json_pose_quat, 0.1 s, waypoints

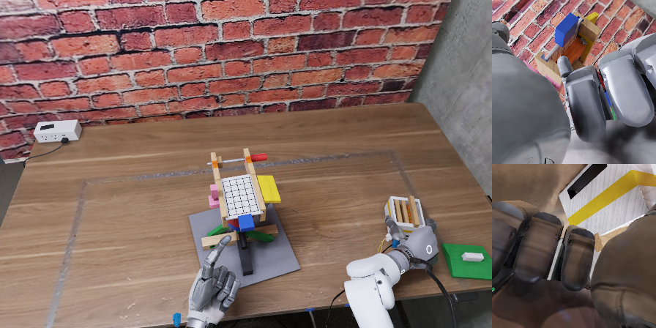R 452 -444 43, 68 -20 -71, 29 96 0, 91, tips -72 -115 230, -71 -222 230, -26 -147 133, -5 -150 127, 11 -158 120. L 366 61 223, 32 -62 72, 67 -39 -63, 58, tips -80 135 218, -79 204 218, -34 149 119, -14 153 120, 4 157 115. Camera 41 66 873, 64 -10 -76, -15 -99 0
{"right": {"position": [0.452, -0.444, 0.043], "rotation": [0.379, 0.133, 0.914, -0.056], "gripper": 0.091, "thumb": [-0.072, -0.115, 0.230], "index": [-0.071, -0.222, 0.230], "middle": [-0.026, -0.147, 0.133], "ring": [-0.005, -0.150, 0.127], "little": [0.011, -0.158, 0.120]}, "left": {"position": [0.366, 0.061, 0.223], "rotation": [0.405, -0.006, 0.377, -0.833], "gripper": 0.058, "thumb": [-0.080, 0.135, 0.218], "index": [-0.079, 0.204, 0.218], "middle": [-0.034, 0.149, 0.119], "ring": [-0.014, 0.153, 0.120], "little": [0.004, 0.157, 0.115]}}

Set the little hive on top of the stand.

{"right": {"position": [0.456, -0.446, 0.037], "rotation": [0.384, 0.131, 0.913, -0.053], "gripper": 0.086, "thumb": [-0.072, -0.116, 0.231], "index": [-0.070, -0.222, 0.230], "middle": [-0.026, -0.147, 0.132]}, "left": {"position": [0.367, 0.061, 0.222], "rotation": [0.404, -0.006, 0.378, -0.833], "gripper": 0.060, "thumb": [-0.080, 0.136, 0.218], "index": [-0.079, 0.202, 0.218], "middle": [-0.034, 0.149, 0.120]}}
